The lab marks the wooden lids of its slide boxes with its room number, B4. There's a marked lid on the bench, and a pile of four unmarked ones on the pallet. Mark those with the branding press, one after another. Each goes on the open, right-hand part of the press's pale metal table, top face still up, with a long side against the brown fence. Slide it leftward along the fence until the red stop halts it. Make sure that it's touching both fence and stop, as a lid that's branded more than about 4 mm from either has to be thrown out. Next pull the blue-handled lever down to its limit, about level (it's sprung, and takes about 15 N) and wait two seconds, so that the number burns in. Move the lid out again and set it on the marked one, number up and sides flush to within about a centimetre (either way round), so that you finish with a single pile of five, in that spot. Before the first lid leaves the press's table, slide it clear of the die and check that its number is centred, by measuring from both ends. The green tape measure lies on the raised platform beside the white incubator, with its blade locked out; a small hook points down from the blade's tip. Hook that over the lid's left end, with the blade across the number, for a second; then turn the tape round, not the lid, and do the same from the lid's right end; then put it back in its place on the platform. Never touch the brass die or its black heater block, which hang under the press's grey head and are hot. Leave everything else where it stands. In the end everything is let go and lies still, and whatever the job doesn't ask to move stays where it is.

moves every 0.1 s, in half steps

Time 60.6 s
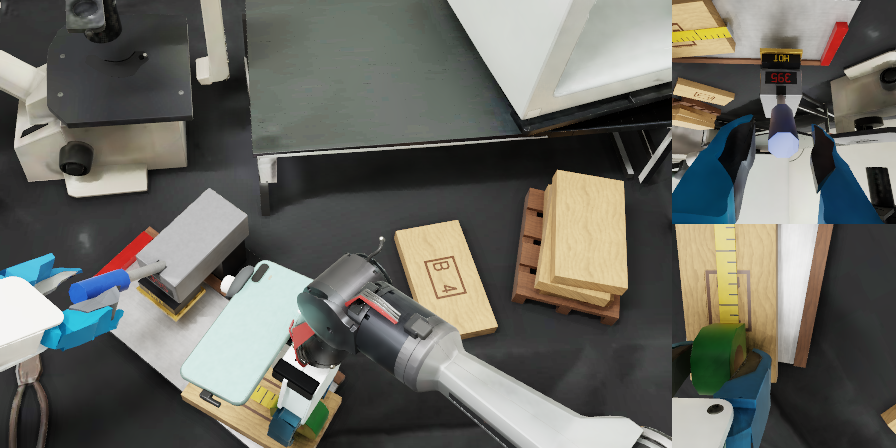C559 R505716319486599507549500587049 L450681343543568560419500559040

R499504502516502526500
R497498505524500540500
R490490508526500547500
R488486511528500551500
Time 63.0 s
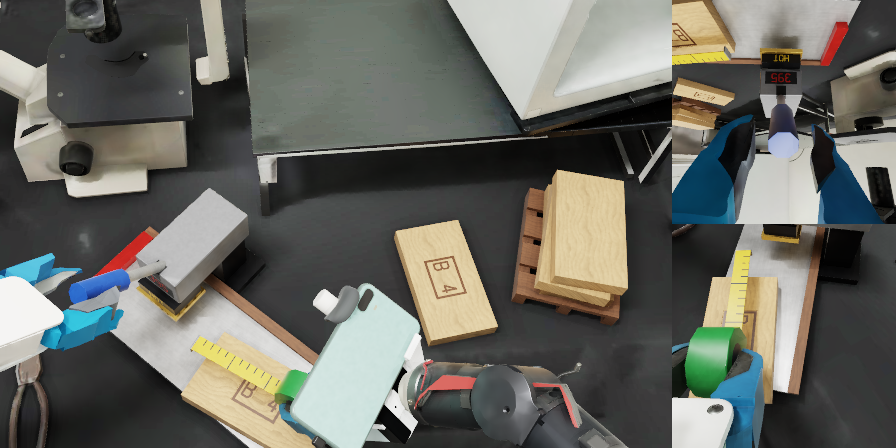C559 R505705323441574533549501587031 L450681343543568560419500559040

R546382567502518501500
R551398592503528502500
R551410607503536502500
R548428617501544503500
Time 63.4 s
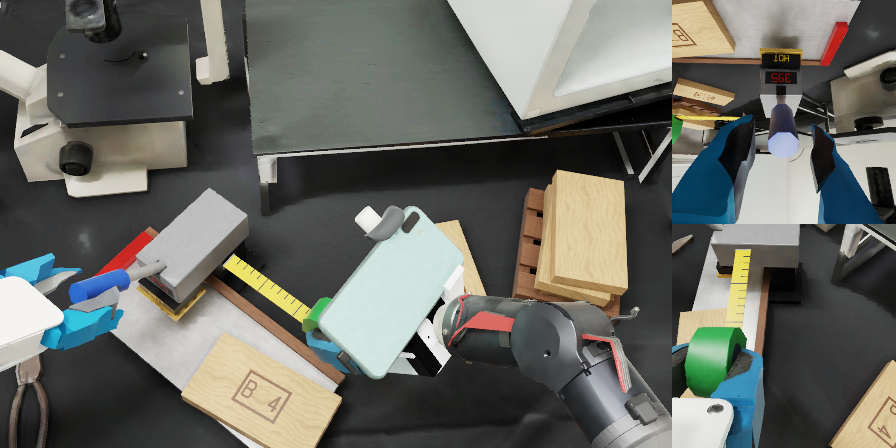C559 R512689338446573543562499578031 L450681343543568560419500559040

R546438625501548503500
R544446631502552504500
R543450636502556504500
R543454643504556505500
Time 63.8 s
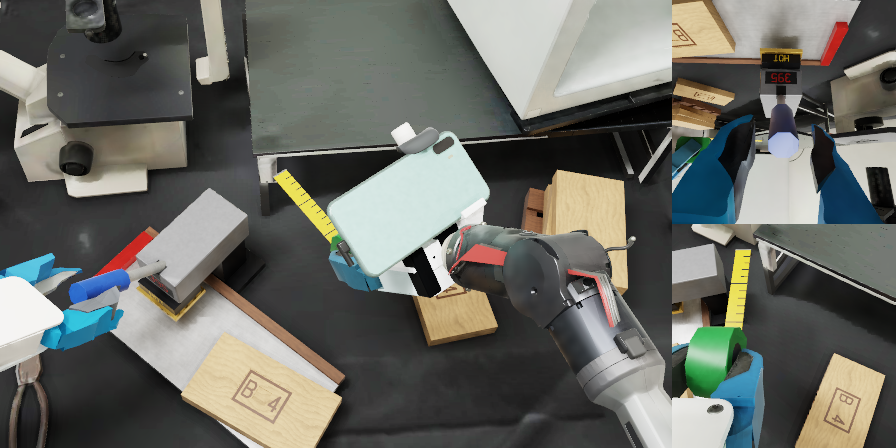C559 R519683359461574555581500558031 L450681343543568560419500559040

R542456649507556504500
R538460651508554506500
R535464652510552507500
R532474652509544504500
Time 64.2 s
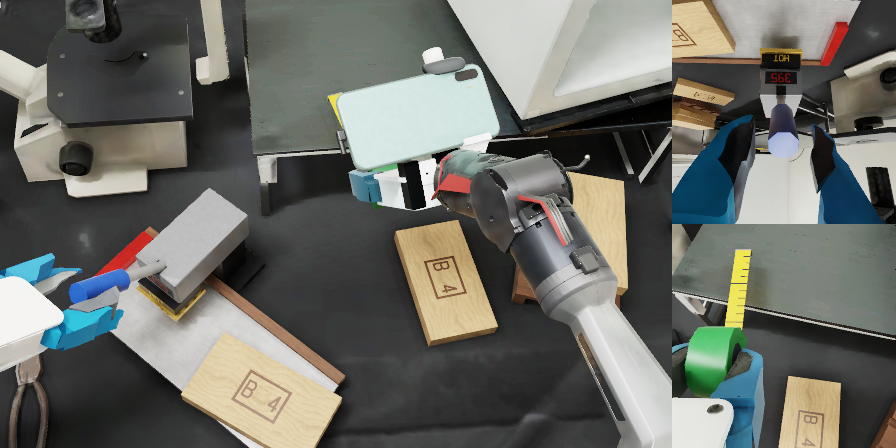C559 R526680383479573565595500531031 L450681343543568560419500559040

R532480649509538504500
R526494636508526503500
R526504622506518502500
R521510597504510501500
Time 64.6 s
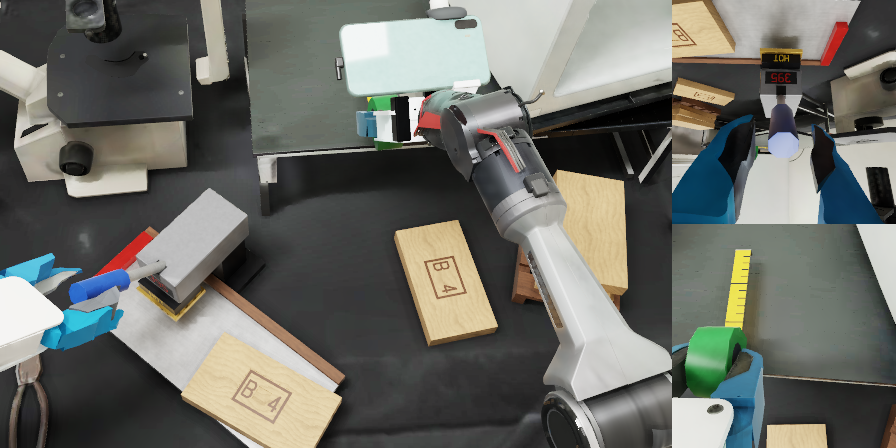C559 R529684405488572568598500518031 L450681343543568560419500559040

R516510573504506501500
R508506552506502502500
R503500538506500502500
R500496529506500502500
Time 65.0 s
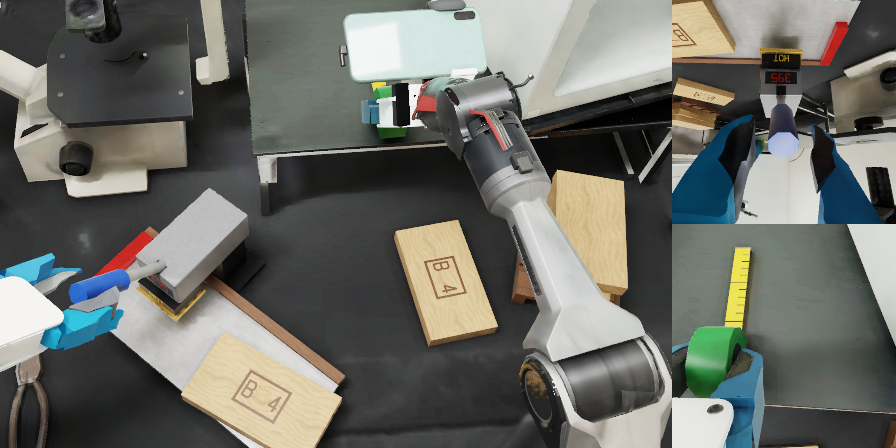C559 R531689412490573568599499516031 L450681343543568560419500559040

R497500522
R497498515
R499496512
R500496507
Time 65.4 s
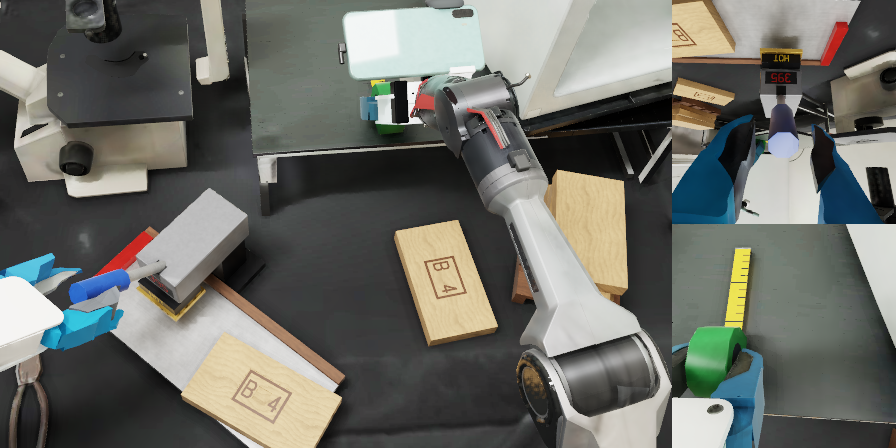C559 R530689414489572569599499516031 L450681343543568560419500559040

R501496506
R501496506
R501496506
R501496506
R501498506
R501498506
R501496506
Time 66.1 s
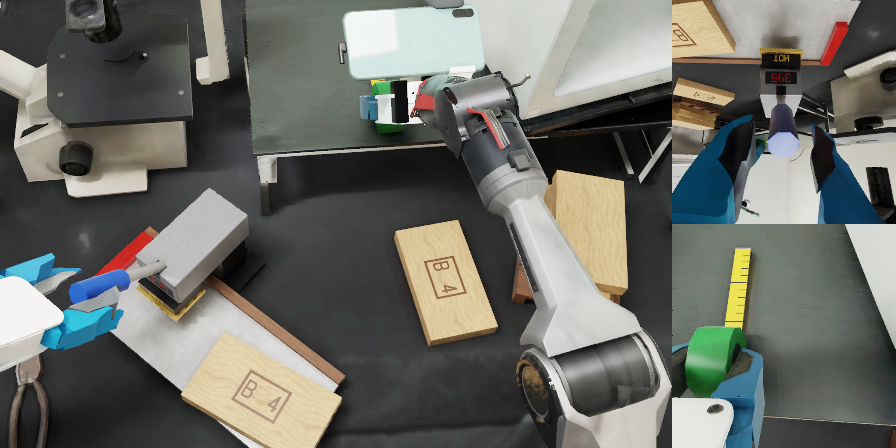C559 R530689414489571569599499516031 L450681343543568560419500559040

R501496503
hold
hold
hold
R501498503
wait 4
R502498501500500500539
R502498501500500500540
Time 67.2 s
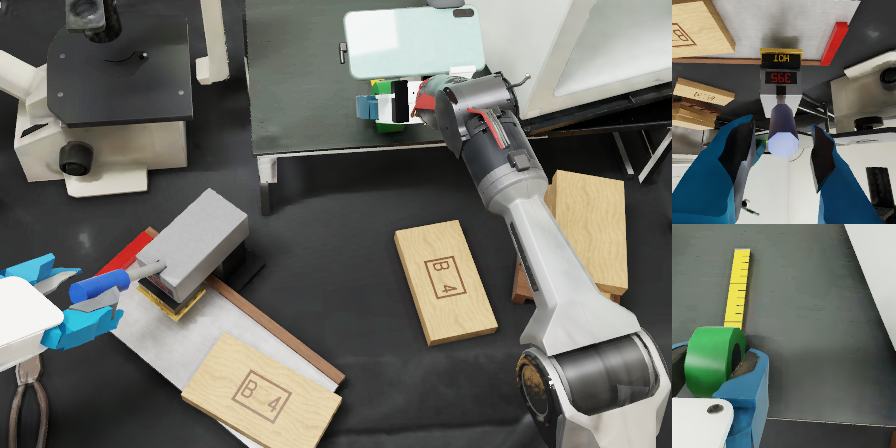C559 R531689415489571569599499516053 L450681343543568560419500559040

R500496500500500500526
R498494499502500501506
R498494499
R498494499
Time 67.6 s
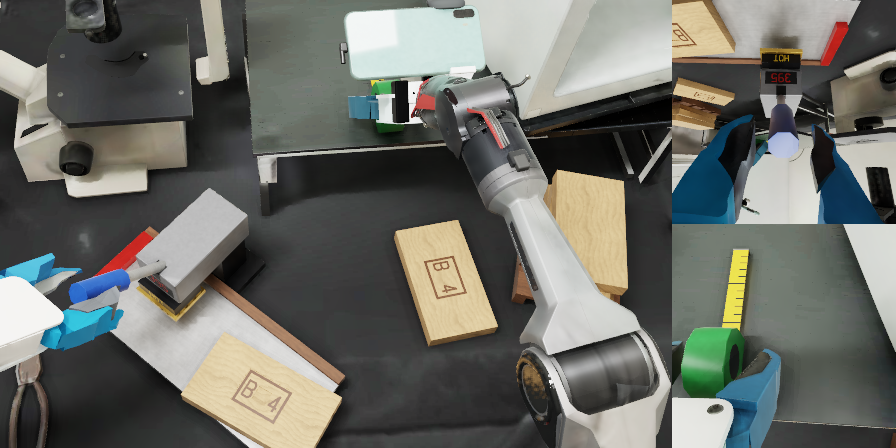C559 R531690415489571570599499516069 L450681343543568560419500559040

R499494497
R502484472
R505472450
R508458424500498500500
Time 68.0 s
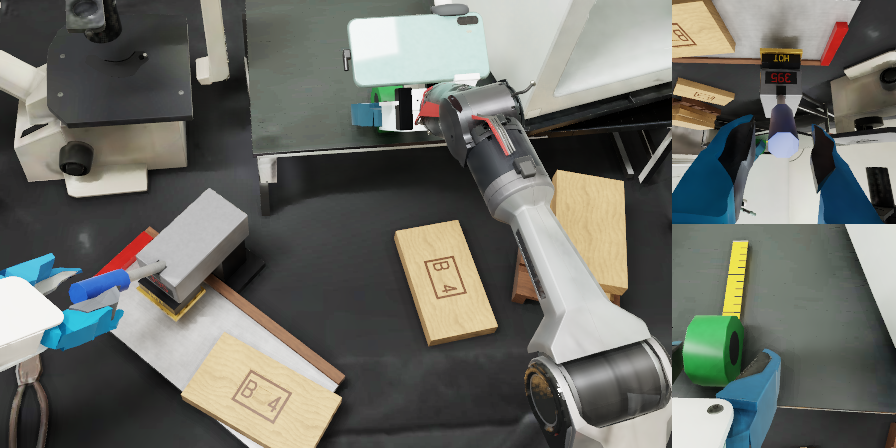C559 R532689410490572569599500516069 L450681343543568560419500559040

R506448405500496500500
R499458381500486500500
R486472360498476499500
R472496348496464495500
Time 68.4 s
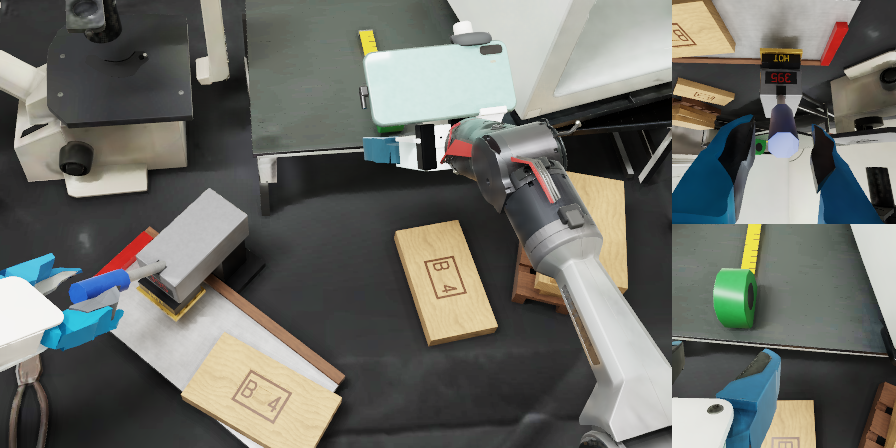C559 R534684391485573567598499522069 L450681343543568560419500559040

R462508346496458495500
R455520346496454495509
R452526347496450495509
R450532350496448495518
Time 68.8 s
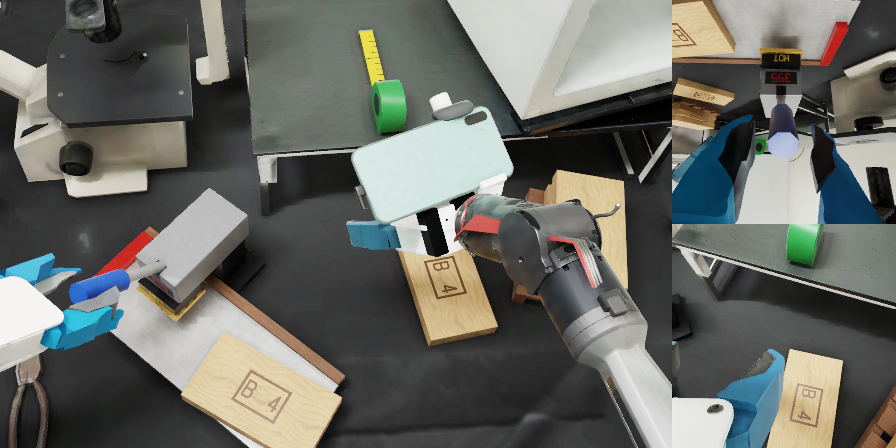C559 R528688367471575559589498545081 L450681343543568560419500559040

R448536351494446494514
R448544351494446494523
R449550347492446494517
R449558347492448494520
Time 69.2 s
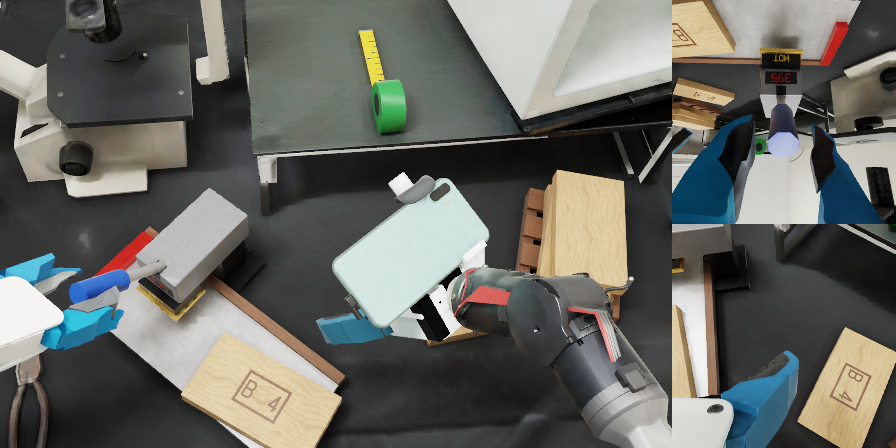C559 R521695344458578547573497569110 L450681343543568560419500559040

R449562347492450494513
R452568357493456496510
R457572372492464497505
R466566407496474499500
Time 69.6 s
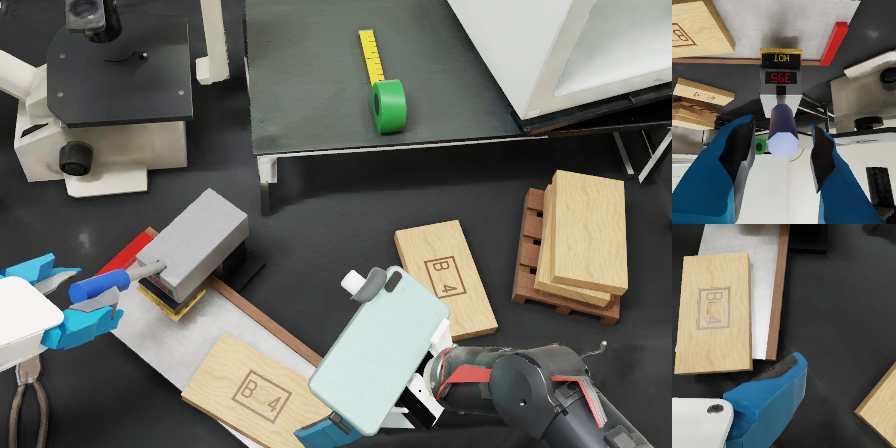C559 R514707322451581533555499583124 L450681343543568560419500559040

R475556437498480499500
R485530465500488500500
R491510482502494501500
R493502488
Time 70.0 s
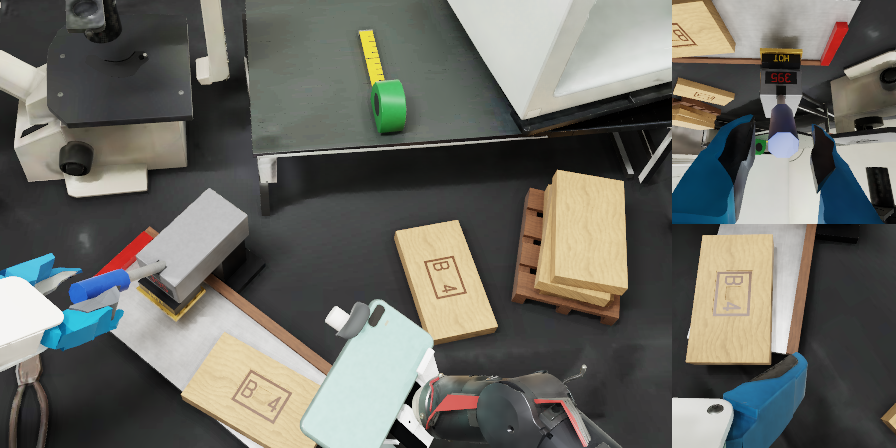C559 R512712318450581530550499586124 L450681343543568560419500559040

R495500489
R496498488
R496498488
R496500488
R496498488
R496498488
R496500488
R496500488
R496500488
R497500486
R497500486
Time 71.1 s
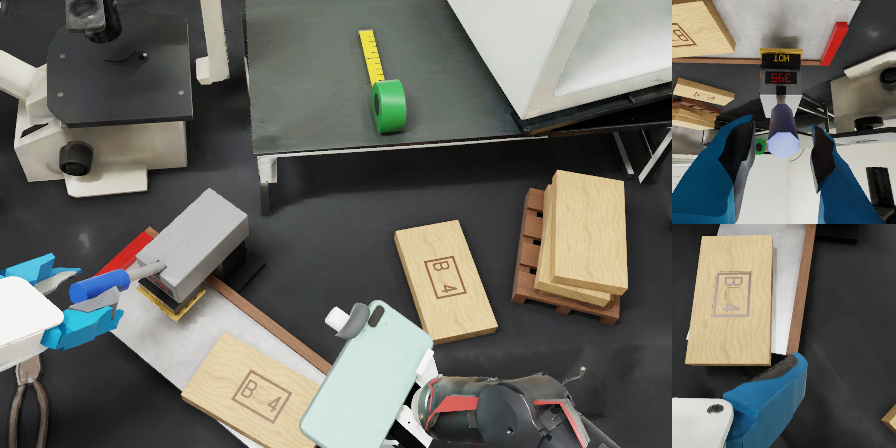C559 R512713318450581531551499586124 L450681343543568560419500559040

R498498489
R498498489
R498498489
R498498489
R498500489
R498500489
R498500489
R498500492
R498500492
R498500492
R498500492
R491514492496496499500
R483528489496496499500
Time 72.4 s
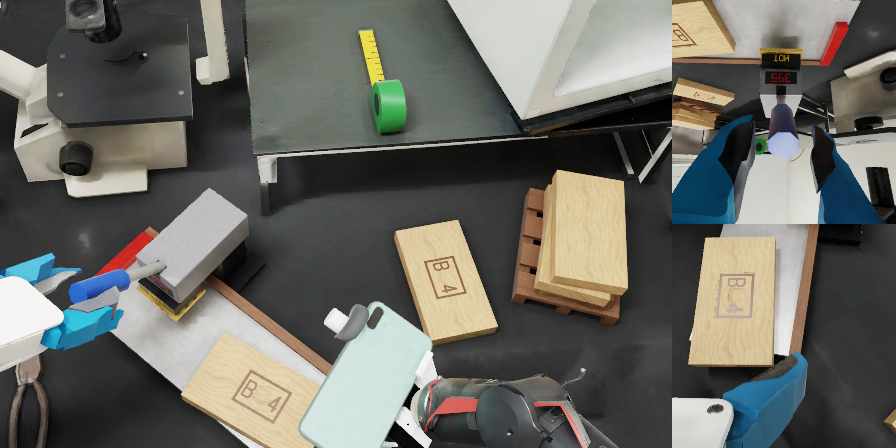C559 R511713317449581530550499587124 L450681343543568560419500559040

R476542493497496498496
R473552501497496498500
R474552506497498498494
R474548509498498499495
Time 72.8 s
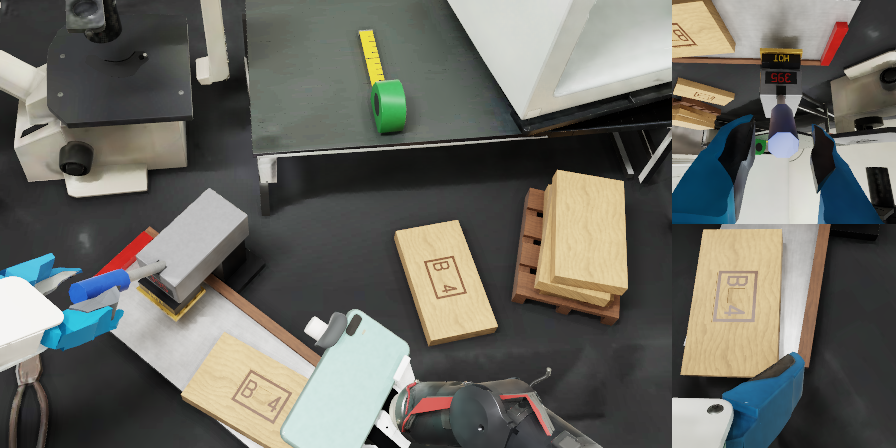C559 R507720318449581528549500587117 L450681343543568560419500559040

R482532505
R492518502
R498508496
R499508494
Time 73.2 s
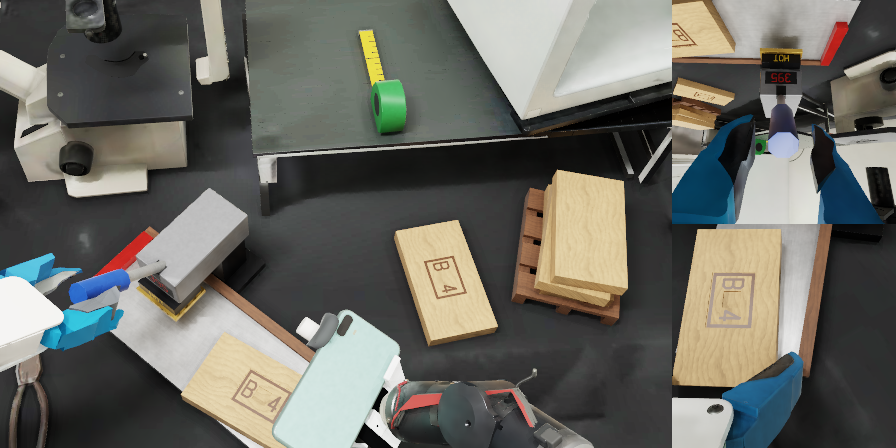C559 R505722319449581529548500588116 L450681343543568560419500559040

R500508493497500498460
R502508494497500498460
R501508496497500498474
R502508494497498498482
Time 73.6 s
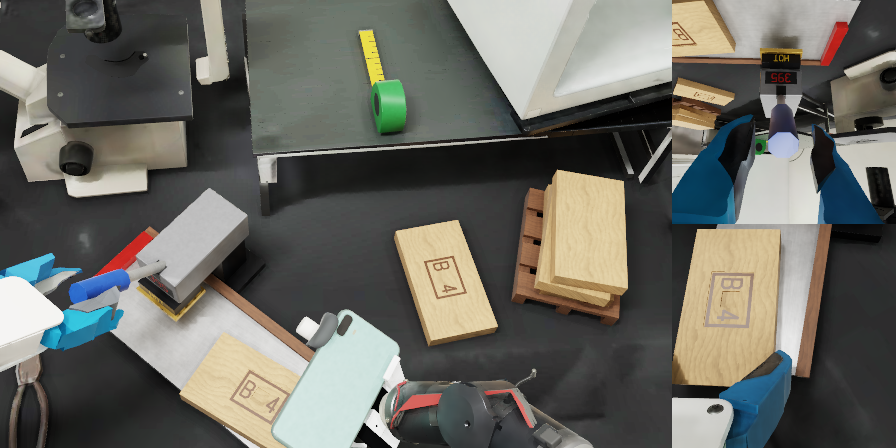C559 R505722319449581529549500587094 L450681343543568560419500559040

R502508494497498498482
R502508494497498498482
R504496498498500499490
R507482500
R520462509500502500490
R534442518500506500490
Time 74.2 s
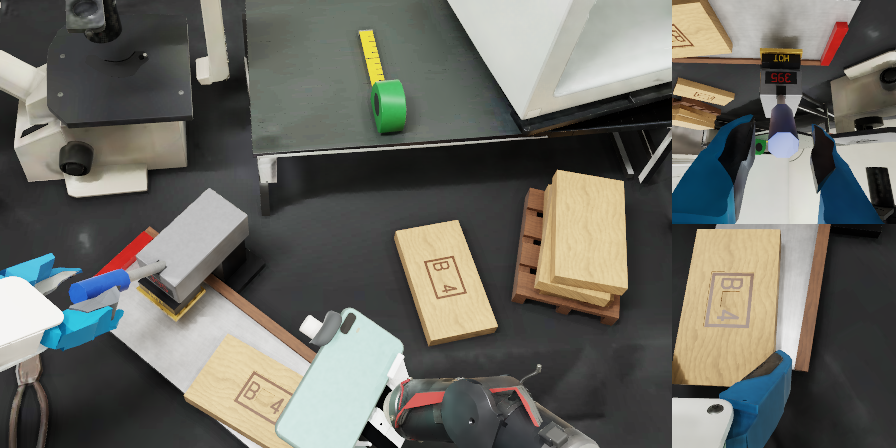C559 R507720318450582527549501587094 L450681343543568560419500559040

R559428545502522501490
R578420570503538502490
R592434589505556503490
R599448596506564502490
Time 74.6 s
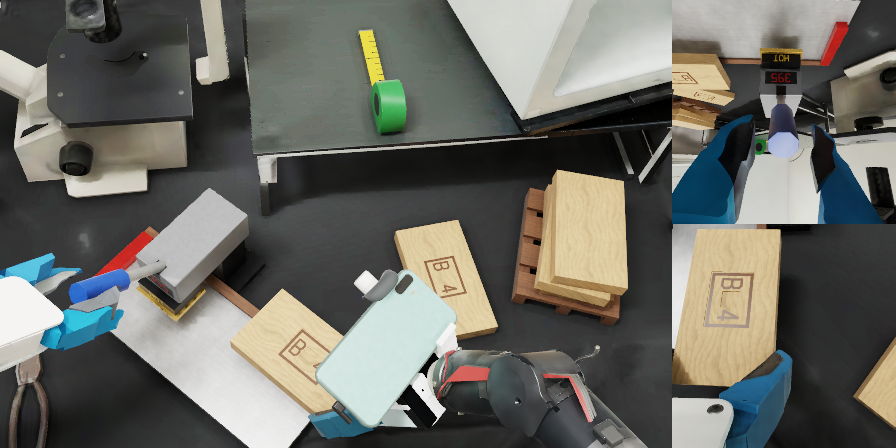C559 R520712328457582537566501575094 L450681343543568560419500559040

R599464596506568502490
R600472599506570502490
R601478607508570503490
R605482617509570504490
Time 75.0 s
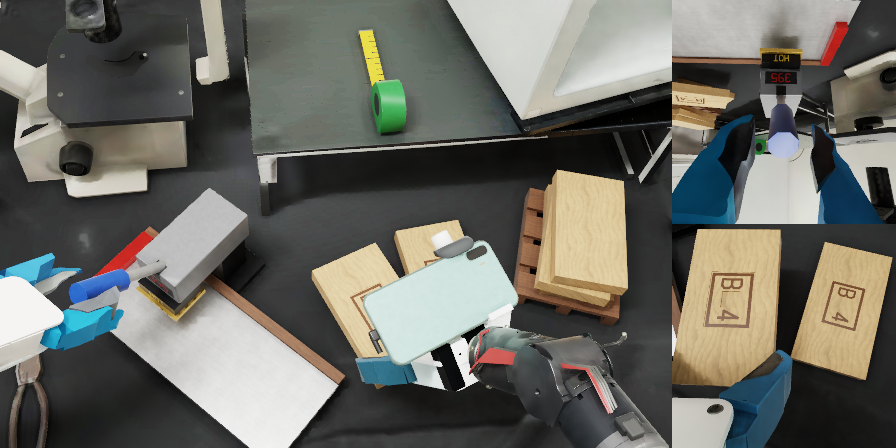C559 R537711340475584549590501544094 L450681343543568560419500559040

R602496613511556502490
R600506606509542501490
R579510587510522500490
R559510569510510500490
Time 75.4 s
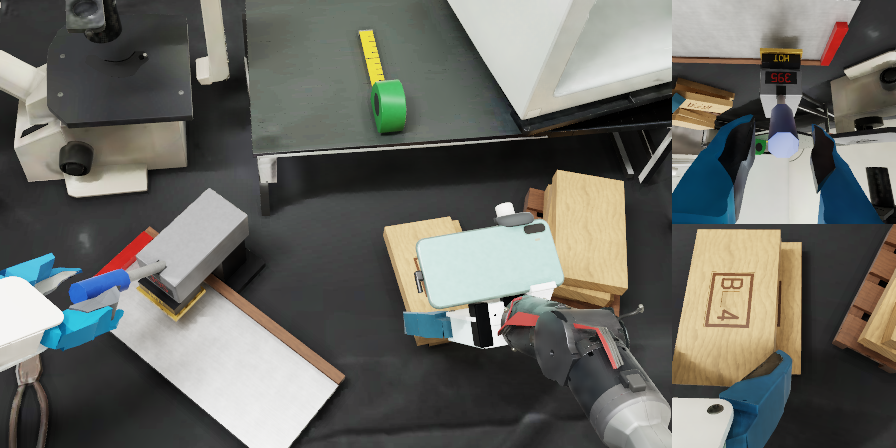C559 R552716352488584553597500522094 L450681343543568560419500559040

R530496549512502501490
R512486535510500500490
R504482527509500501490
R503482524509502501490
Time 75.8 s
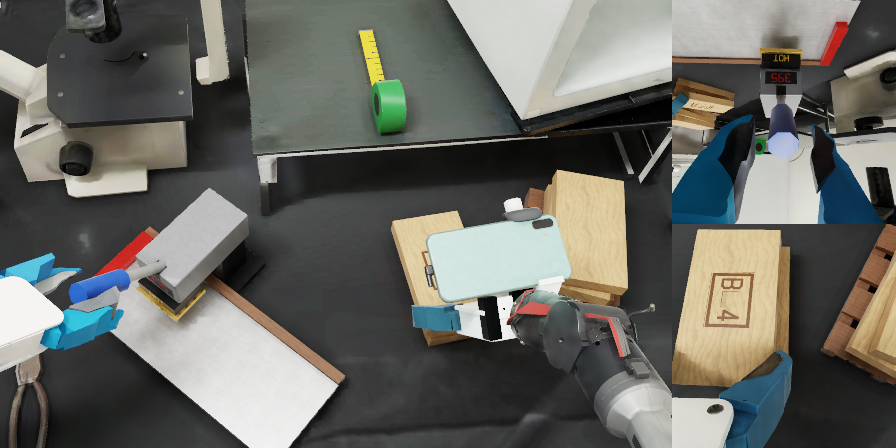C559 R554717355487583554597500523094 L450681343543568560419500559040

R504482522509502501490
R504482522507502500490
R503482521507502500490
R503482521507502500490
R503482521507502500490
R503482521507502500490
R503482521507502500490
R503482521507502500490
R503482521507502500490
